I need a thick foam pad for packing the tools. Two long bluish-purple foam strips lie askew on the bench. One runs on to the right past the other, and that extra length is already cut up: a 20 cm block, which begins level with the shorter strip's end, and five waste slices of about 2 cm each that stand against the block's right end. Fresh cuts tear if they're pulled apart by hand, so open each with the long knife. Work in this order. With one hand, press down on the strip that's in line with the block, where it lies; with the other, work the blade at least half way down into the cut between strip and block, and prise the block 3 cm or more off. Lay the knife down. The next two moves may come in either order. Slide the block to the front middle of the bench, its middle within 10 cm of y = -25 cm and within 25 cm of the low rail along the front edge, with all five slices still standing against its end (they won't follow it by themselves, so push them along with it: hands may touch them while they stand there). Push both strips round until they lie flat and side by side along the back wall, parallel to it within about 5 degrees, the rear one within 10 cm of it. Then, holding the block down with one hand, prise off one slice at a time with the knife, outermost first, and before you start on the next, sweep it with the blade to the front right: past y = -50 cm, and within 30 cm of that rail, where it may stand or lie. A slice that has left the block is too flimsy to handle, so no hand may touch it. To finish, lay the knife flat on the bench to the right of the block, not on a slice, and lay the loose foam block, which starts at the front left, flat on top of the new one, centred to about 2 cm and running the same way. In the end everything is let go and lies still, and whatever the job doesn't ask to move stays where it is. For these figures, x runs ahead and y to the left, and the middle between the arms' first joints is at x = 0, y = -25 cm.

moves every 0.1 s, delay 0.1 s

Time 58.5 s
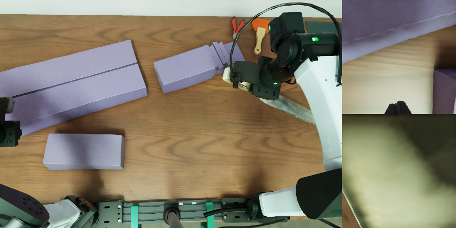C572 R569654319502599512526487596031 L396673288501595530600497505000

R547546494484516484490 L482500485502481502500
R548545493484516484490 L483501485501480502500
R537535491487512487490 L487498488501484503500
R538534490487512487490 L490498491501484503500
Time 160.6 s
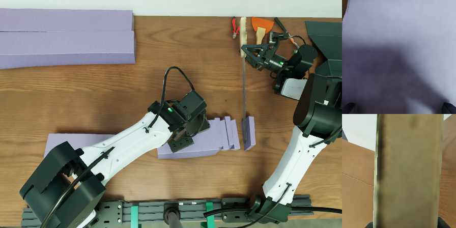C572 R573674367412503548519594528031 L517686289519598507538500408051

R536501490499507499490 L497505498
R536501490500507499490 L497505498
R534498490501507498490 L497505499
R532497490501506499490 L497505499
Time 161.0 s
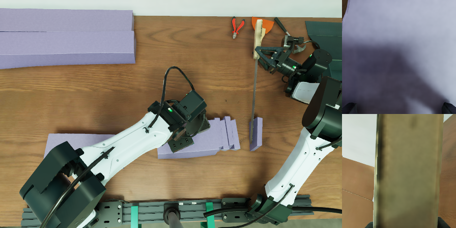C572 R585675366417504556522595524031 L517686289519598507538500408051

R507479495501501499490 L497505499
R484461500502496500490 L497505498
R465447507503492500490 L497505498
R453443513503491501490 L497505499
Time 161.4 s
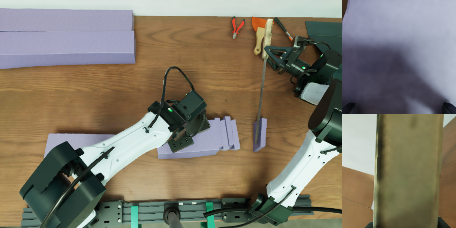C572 R589670366419505559523595524031 L517686289519598507538500408051

R452454514501491502490 L497505498
R458465513499493503490 L497505499
R465474512497496503490 L497505499
R465480510497496503490 L497505498
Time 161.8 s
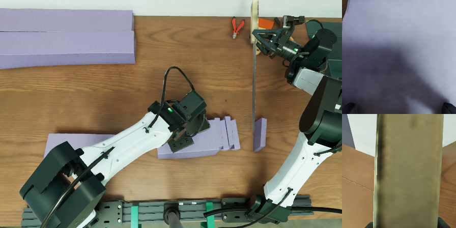C572 R574657370413502548519594530031 L517686289519598507538500408051

R462483510498496502490 L497505499
R462485509499496502490 L497505499
R473489507 L497505498
R479497504499498502490 L497505498
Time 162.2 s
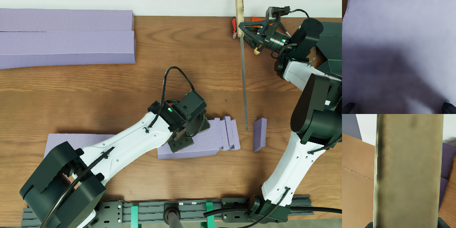C572 R561653373409502542516594530031 L517686289519598507538500408051

R483501503 L497505498
R484505503498499502490 L497505498
R483509503497498502490 L497505499
R485511503496498502490 L497505499
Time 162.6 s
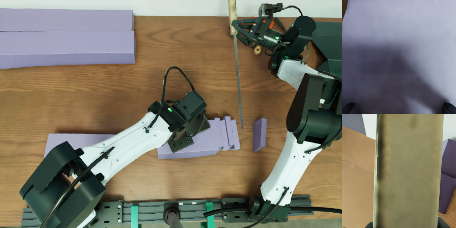C572 R556651373408501539514593532031 L517686289519598507538500408051

R488514504496499502490 L497505498
R490516504496500502490 L497505499
R490519504495500502490 L497505499
R490519504495499502490 L497505498
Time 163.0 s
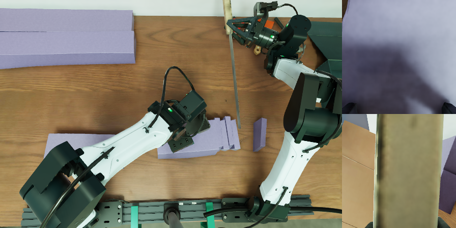C572 R552651373407500537513593534031 L517686289519598507538500408051

R491519504495500502490 L497505498
R494517504495500502490 L497505499
R496515504495501502490 L497505498
R498515504495501501490 L497505498
